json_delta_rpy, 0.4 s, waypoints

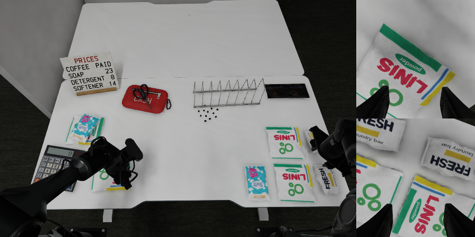R 258 -470 143, 7 -21 -98, -94 -33 0, 51. L 228 214 85, 7 10 -99, -80 -59 -12, 52. Camera 14 -7 861, 48 2 -88, 0 -100 -2

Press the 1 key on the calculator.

{"right": {"position": {"x": 0.0, "y": 0.0, "z": 0.1}, "rotation": {"roll": 0.0, "pitch": -0.1, "yaw": 0.0}}, "left": {"position": {"x": 1.3, "y": 178.8, "z": -0.7}, "rotation": {"roll": 11.2, "pitch": 0.5, "yaw": 14.0}}}
